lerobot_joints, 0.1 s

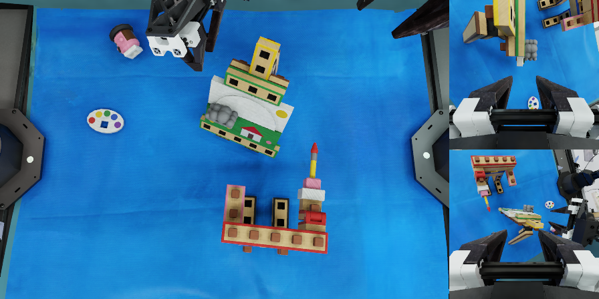R joints -37 -18 -5 38 96 -103, 76 -167 399, -35 54 -76, 35 83 43, 52. L joints 27 14 -17 -27 90 44, 110 39 242, -38 -25 -89, -89 36 28, 39. Camera -163 15 770, 23 -1 -97, 0 -100 1
{"right_j1.pos": -37.4, "right_j2.pos": -18.2, "right_j3.pos": -5.4, "right_j4.pos": 37.6, "right_j5.pos": 95.6, "right_j6.pos": -102.5, "right_grip.pos": 82, "left_j1.pos": 26.5, "left_j2.pos": 14.2, "left_j3.pos": -17.0, "left_j4.pos": -27.3, "left_j5.pos": 90.0, "left_j6.pos": 44.1, "left_grip.pos": 61}

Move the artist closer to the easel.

{"right_j1.pos": -37.1, "right_j2.pos": -18.3, "right_j3.pos": -5.9, "right_j4.pos": 37.5, "right_j5.pos": 95.7, "right_j6.pos": -102.2, "right_grip.pos": 81, "left_j1.pos": 22.8, "left_j2.pos": 14.5, "left_j3.pos": -25.0, "left_j4.pos": -25.2, "left_j5.pos": 94.2, "left_j6.pos": 37.6, "left_grip.pos": 82}
